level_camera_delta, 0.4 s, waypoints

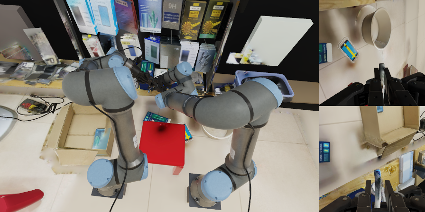R -30 891 676, -59 79 17, -76 -62 21, 21. L -27 896 718, 76 61 -21, 59 -79 -17, 8. Camera 1320, 2 85 52, 100 -3 0

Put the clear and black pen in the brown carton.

R585419480500500500512 L442523483501499510492
